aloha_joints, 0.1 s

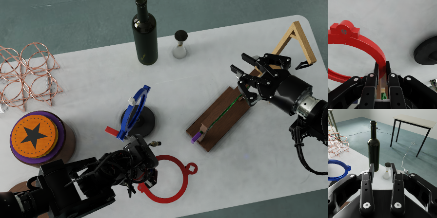R joints 37 -48 54 98 65 -23 -7, 497 -189 321, 76 55 -34, 60 -79 7, 36. L joints -71 22 10 -92 96 -31 8, 338 50 73, 20 -42 -88, 90 43 0, 15. Camera 202 34 1011, 29 -4 -96, -14 -99 0
[-1.241, 0.392, 0.168, -1.607, 1.672, -0.543, 0.140, 0.17, 0.638, -0.834, 0.936, 1.710, 1.135, -0.398, -0.125, 0.41]

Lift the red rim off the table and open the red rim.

[-1.195, 0.558, 0.141, -1.721, 1.700, -0.409, 0.146, 0.00, 0.638, -0.834, 0.936, 1.710, 1.135, -0.398, -0.125, 0.41]
